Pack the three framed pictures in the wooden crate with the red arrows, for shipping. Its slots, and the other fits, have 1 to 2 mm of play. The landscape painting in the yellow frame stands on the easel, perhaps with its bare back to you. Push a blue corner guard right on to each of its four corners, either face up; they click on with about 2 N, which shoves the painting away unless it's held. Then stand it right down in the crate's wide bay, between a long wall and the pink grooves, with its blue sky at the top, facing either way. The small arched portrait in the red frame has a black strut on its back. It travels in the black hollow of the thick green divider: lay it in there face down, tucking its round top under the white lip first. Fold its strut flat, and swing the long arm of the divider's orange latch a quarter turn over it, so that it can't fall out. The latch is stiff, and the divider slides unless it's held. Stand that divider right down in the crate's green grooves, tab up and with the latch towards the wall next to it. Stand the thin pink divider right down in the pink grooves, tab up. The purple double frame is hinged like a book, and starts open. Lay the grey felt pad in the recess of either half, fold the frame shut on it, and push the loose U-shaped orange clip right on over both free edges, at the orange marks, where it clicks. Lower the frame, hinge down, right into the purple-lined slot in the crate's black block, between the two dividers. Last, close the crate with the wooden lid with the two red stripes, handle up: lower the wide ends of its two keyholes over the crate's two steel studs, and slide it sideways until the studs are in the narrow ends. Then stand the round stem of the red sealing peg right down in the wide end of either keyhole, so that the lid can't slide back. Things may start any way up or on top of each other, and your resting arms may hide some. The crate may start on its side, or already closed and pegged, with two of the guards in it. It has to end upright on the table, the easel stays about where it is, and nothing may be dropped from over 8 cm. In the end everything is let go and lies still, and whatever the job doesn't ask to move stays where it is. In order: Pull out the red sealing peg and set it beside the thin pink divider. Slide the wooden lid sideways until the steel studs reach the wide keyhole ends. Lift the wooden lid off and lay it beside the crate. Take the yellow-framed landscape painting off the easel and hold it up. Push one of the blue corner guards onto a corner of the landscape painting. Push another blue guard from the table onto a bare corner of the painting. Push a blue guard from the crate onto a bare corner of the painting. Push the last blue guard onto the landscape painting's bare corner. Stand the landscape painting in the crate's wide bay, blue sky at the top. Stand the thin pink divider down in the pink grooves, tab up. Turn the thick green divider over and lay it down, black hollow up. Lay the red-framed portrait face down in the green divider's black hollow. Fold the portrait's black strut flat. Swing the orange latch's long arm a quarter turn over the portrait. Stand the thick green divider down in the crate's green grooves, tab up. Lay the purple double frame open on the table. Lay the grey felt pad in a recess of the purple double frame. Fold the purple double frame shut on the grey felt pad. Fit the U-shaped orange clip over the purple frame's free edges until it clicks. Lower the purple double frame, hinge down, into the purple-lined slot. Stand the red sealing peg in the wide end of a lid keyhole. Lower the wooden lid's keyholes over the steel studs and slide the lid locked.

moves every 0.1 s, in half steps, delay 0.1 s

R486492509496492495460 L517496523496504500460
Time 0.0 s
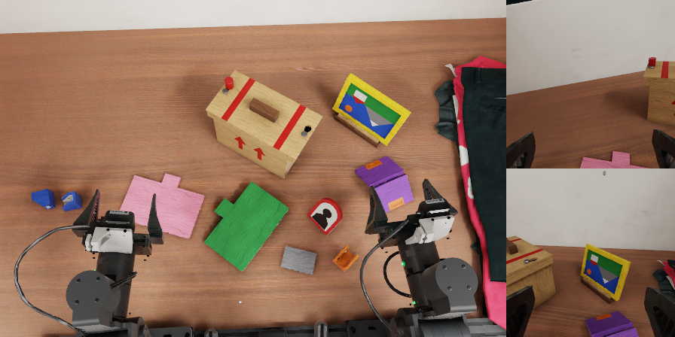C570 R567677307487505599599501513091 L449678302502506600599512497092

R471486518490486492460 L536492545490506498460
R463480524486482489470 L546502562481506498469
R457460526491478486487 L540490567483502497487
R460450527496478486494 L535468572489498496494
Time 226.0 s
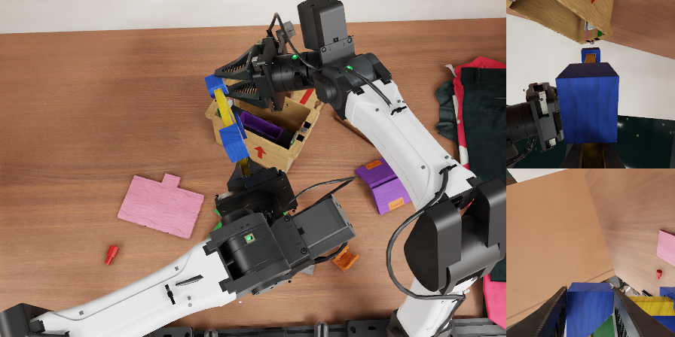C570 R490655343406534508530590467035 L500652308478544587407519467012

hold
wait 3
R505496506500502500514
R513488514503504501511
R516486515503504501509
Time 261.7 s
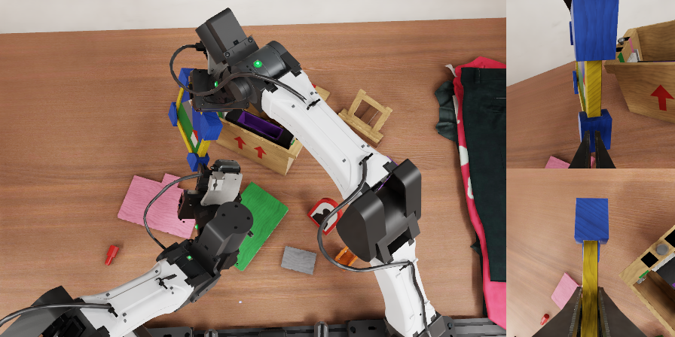C570 R478679348449582526585545526012 L479689319477527594592538511003

R494490507 L492526482494500505500
R494490507 L492524484494500505500
R494490507 L493524485495502504500
R496492506 L496520486
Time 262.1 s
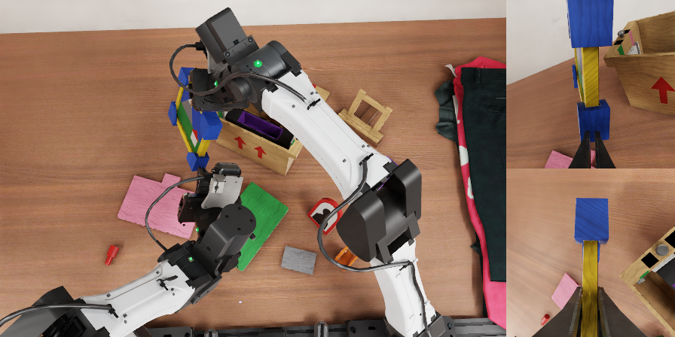C570 R478678349448581526585546527012 L479690318476528593591540511003

R497500503 L496520486
R497504503 L495518489495502504500
R499506503 L497510495
R499506503 L498504496
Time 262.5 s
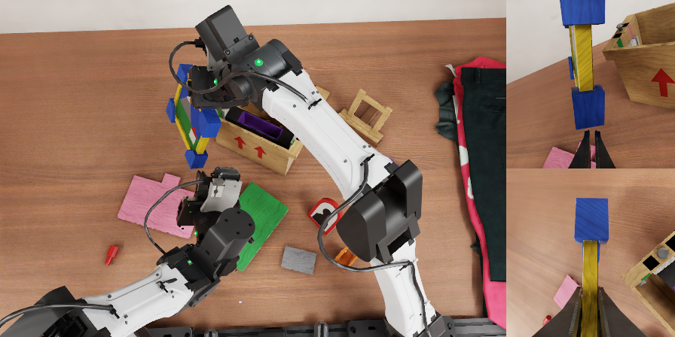C570 R478676349447581527585546527012 L478692317476529593591541510003

R498508501 L499504498
R500508500
R500508500
R500508500
R500508500
R500508500
R512480503504496500490 L491506495495500498540
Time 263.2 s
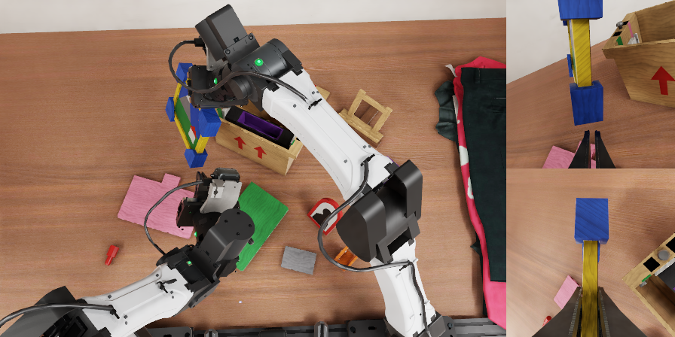C570 R477677349447580527584546527012 L478693317476529593591541510003

R526452508512492501490 L482510489489500496540
R536424512516490501490 L476510487489500490531
R531424510515492504490 L484504494492500488514
R544414515521488503490 L481512491487502486506
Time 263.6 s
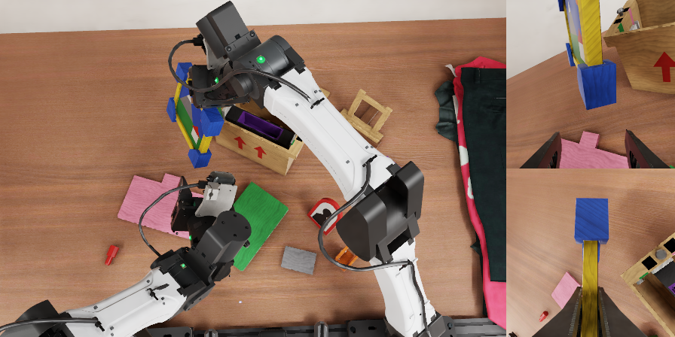C570 R478673349447580527584544533012 L476694314477535591590542507052

R558412511524482500490 L475520483478506486500
R563402508526480499490 L474520481476506482500
R569388510535474499490 L480510490476510476500
R573384506539468498490 L484504499472514473500
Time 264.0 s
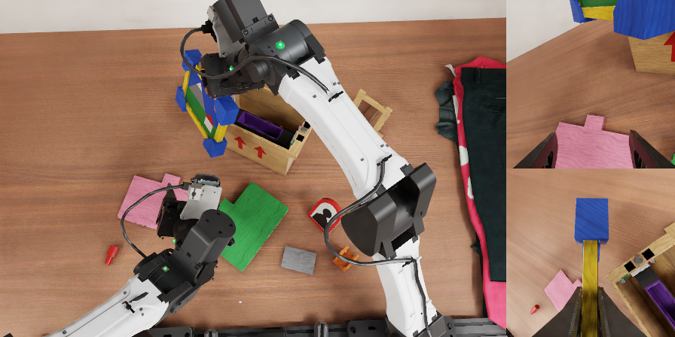C570 R485667351447580528581539543012 L470697311479546586592539502056

R580406501539462493490 L483508506467516471500
R581420498538460491490 L488510512465520472500
R578432497541460490490 L495512522463524473500
R575438496541460490490 L495516527461526474500
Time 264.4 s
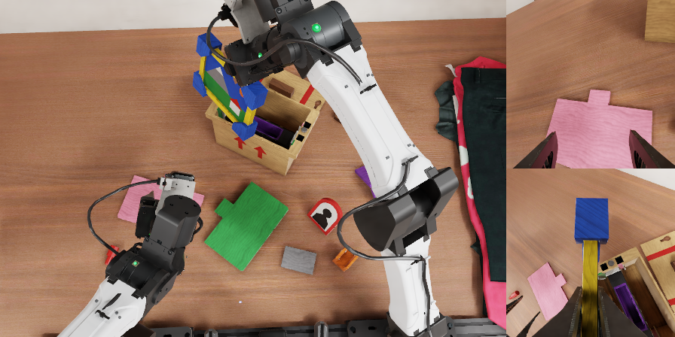C570 R495659354446578531574527562012 L461702309485565574596529494056

R574452494541460490490 L497500550466528474500
R573464495539460489490 L495484571472530473500
R558474491529470491490 L505472568487528477500
R548492489529470491490 L505492568486526480500
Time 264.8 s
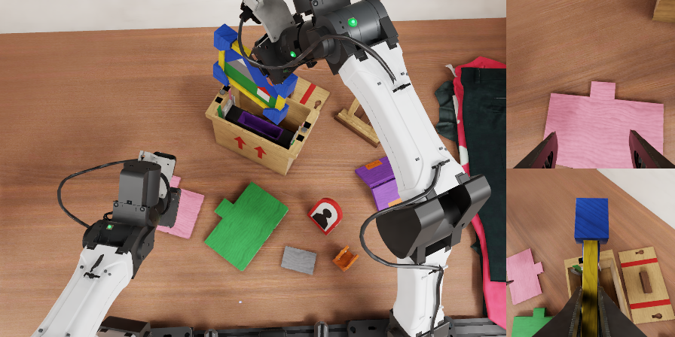C570 R506656356445576534560508579012 L455704316498581558598514484056

R542502487528472494490 L502514561481524482500
R544506482525474493490 L495522560480518485500
R536502483517482494490 L503520536486516489500
R526498484512488497490 L513516518494512492500
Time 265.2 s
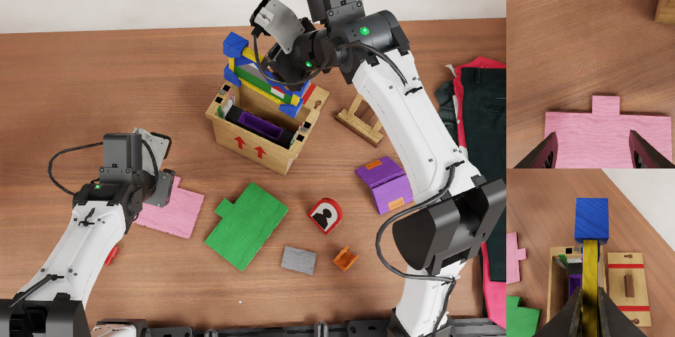C570 R509661357443575535551498586012 L454709321506588548597506477056

R516494486507492501490 L514516507496510495500
R516490486505496502490 L512518503496508495500
R516486486 L512520501495506498500
R518484487 L511520499495506498500
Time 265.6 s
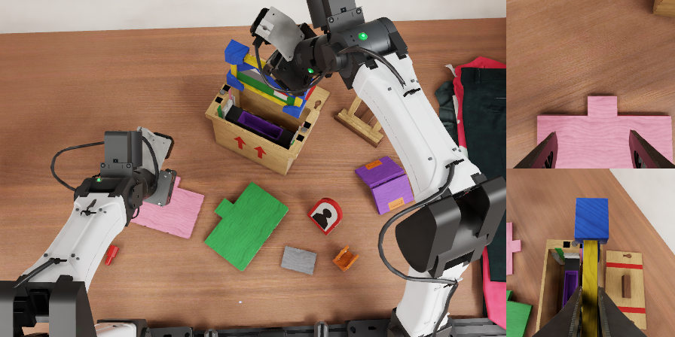C570 R510665357443575534546494588012 L455711321509589544597503474056

R517484485503500503490 L510522498495506498500
R517482485 L511524495495506498500
R518480487 L512526492493506499500
R518478487 L510524493495504498500
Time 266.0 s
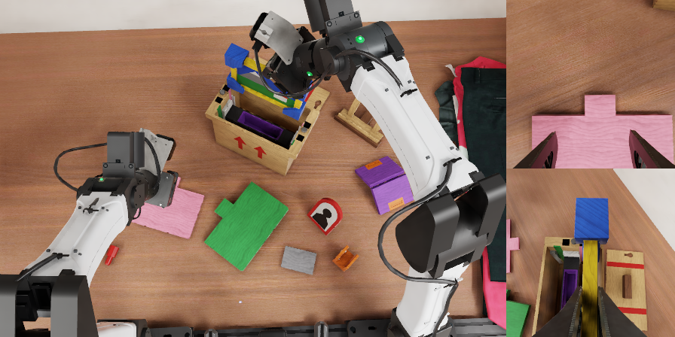C570 R510667357444575534546494589012 L456713321509590543596503473056

R518476487 L507518497495504498500
R517474485 L505514497
R517470485 L504512500
R517470485 L504510500
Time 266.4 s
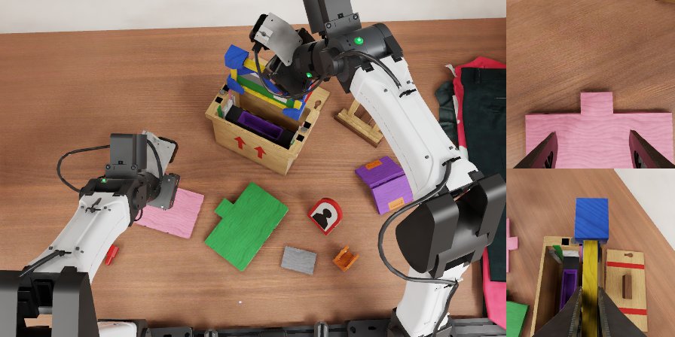C570 R510668357444575534545494589012 L456715320509590542596502473056

R518472487 L504510500
R518472487 L505506502
R515474489 L505502502
R510482493 L504500505
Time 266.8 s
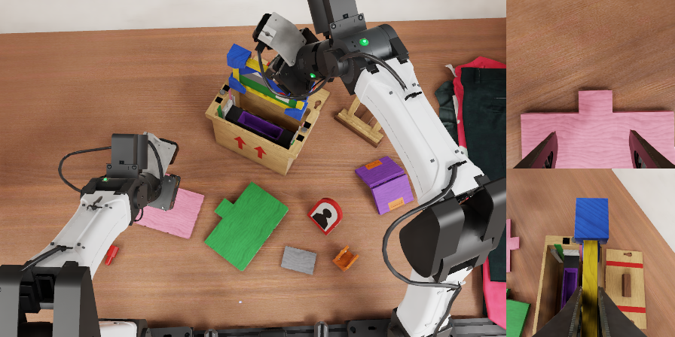C570 R511666356443574535546493589012 L456716319510591540596502473056

R503496497 L503498505
R502506499 L502498504
R500510500 L500496504
R500508500 L500496504
